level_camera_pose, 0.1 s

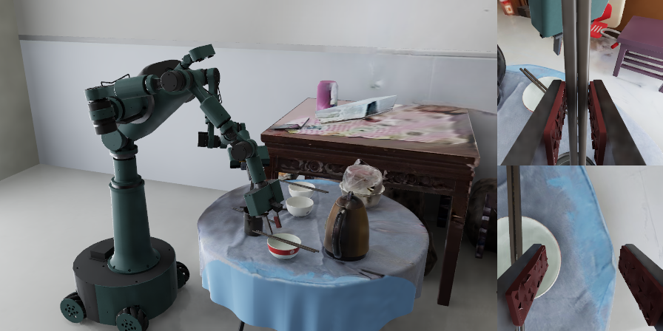R 83 722 1382, 29 94 -20, -58 0 -81, 45. L 15 629 1604, 15 39 -91, -99 0 -16, 13. Camera 880, 0 34 94, 100 0 0
R521681596529594480442500419045 L504657651515539409401500484013

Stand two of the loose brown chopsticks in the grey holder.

R521681596529594479442500418045 L504658651515539409401500484000
